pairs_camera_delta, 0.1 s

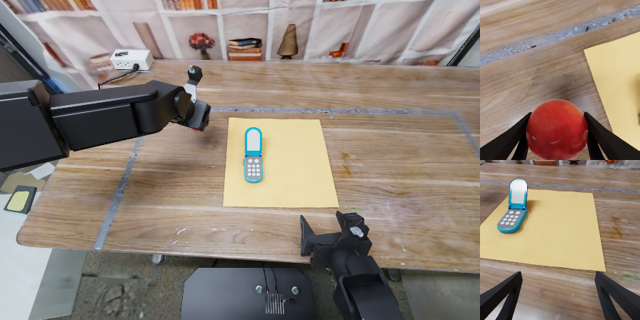R 177 128 465, -10 -54 83, 99 -10 5, 79. L -119 -113 594, 16 7 98, 94 29 -18, 55. Base. Camera 545, -1 -51 -86

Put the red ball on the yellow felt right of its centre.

R: grip=+1 | L: position x=+26 y=-1 z=-14 rotation rx=-0.5 ry=+1.1 rz=+1.4 grip=-10 | base forward=+0 left=+0 turn_left=+0.0
